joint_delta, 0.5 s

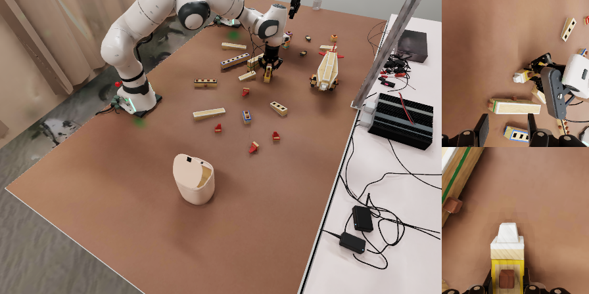R joints 31 54 24 -79 -25 125 -46, 479 13 22, -1 -2 -100, 95 30 -1, 32. L joints -27 -1 12 -134 -56 127 25, 478 274 237, -1 -68 -73, 1 -73 68, 45. Camera 861 -1146 848, -33 52 -78, 87 50 -3

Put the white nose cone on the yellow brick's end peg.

R497500500493500518500468 L500501500501500500500499
